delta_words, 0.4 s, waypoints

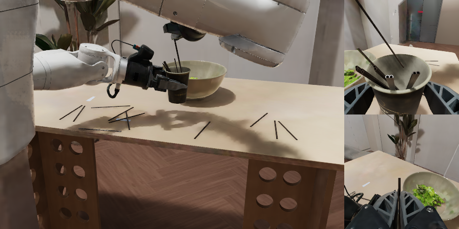R 12 224 1102, -36 44 82, 91 -1 40, 3. L 21 346 1071, 95 25 16, 16 0 -99, 63. Camera 450, 0 38 92, 100 0 0

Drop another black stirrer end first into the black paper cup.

R down 20 near 2 tipaway 0 close 3 L right 0 tipaway 0 close 10
